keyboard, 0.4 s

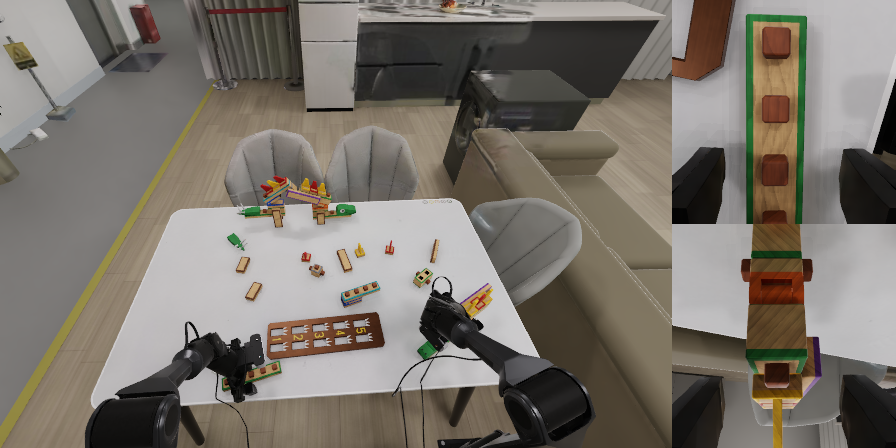R 349 775 397, 58 71 38, -55 0 84, 60. L -232 884 269, 25 97 5, 28 -3 -96, 61. Camera 907, 0 72 69, 100 0 0

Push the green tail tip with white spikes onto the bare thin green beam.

L> a19 r48 w28 q6 j3
